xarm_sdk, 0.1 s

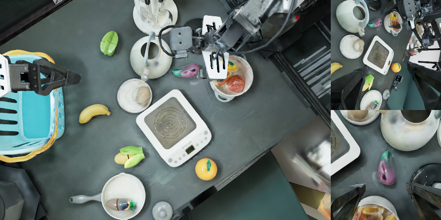R -3 -192 87, 14 25 -96, 84 -54 -2, 62. L 72 79 289, -23 -72 -65, -59 -43 68, 62. Camera -125 3 703, 11 -8 -99, -58 -82 0
right.set_servo_cartesian([-3.4, -192.4, 87.1, -179.1, -16.7, 57.1])
right.set_gripper_position(850)
left.set_servo_cartesian([71.8, 78.9, 289.3, 133.7, -19.1, -35.1])
left.set_gripper_position(850)

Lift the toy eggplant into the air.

right.set_servo_cartesian([-1.6, -191.6, 87.6, -179.0, -15.0, 57.1])
left.set_servo_cartesian([78.2, 78.8, 300.5, 134.0, -17.2, -35.7])
